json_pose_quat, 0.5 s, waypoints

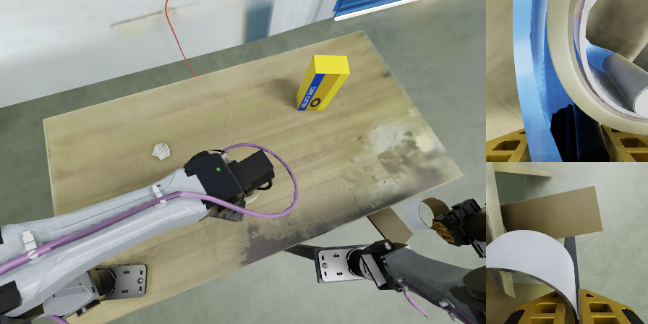R 68 -502 69, 0 1 -100, -94 -33 0, 6. L 155 19 62, -1 0 -100, -26 -96 0, 38. Camera 88 -6 610, 31 -5 -95, -7 -100 3
{"right": {"position": [0.068, -0.502, 0.069], "rotation": [0.004, -0.816, 0.578, 0.004], "gripper": 0.006}, "left": {"position": [0.155, 0.019, 0.062], "rotation": [0.000, -0.991, 0.133, 0.005], "gripper": 0.038}}

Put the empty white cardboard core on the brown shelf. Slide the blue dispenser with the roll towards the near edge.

{"right": {"position": [0.059, -0.524, 0.031], "rotation": [-0.016, -0.820, 0.571, -0.011], "gripper": 0.000}, "left": {"position": [0.134, -0.027, 0.068], "rotation": [-0.005, -0.992, 0.123, 0.005], "gripper": 0.000}}
